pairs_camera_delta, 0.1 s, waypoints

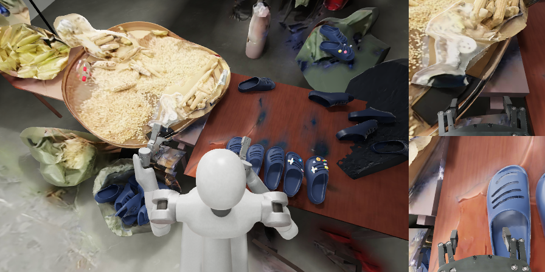R 153 98 1297, -12 -27 96, 92 33 21, 69. L -241 4 1345, 25 -42 87, 95 26 -15, 70. Camera 1390, -2 -47 -88

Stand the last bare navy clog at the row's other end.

R: position x=-2 y=+0 z=-8 rotation rx=-1.0 ry=-0.2 rz=+1.4 grip=+1
